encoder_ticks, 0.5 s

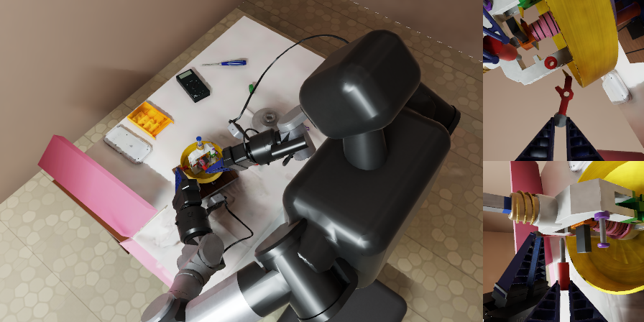R joints -40 -47 67 -121 6 40 44, 385 40 137, 67 59 -46, -14 -51 -85, 10. L joints -35 58 -76 -100 -82 39 68, 456 98 135, 80 -58 -17, 13 44 -89, 13. Camera -42 415 1153, 32 -39 -86, -78 -62 -1
1598,1518,2807,668,2117,2504,2548,10,1648,2705,1188,905,1117,2490,2817,13

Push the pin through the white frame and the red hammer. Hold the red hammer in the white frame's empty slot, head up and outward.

1601,1554,2811,708,2133,2498,2543,0,1648,2705,1188,906,1116,2490,2817,0
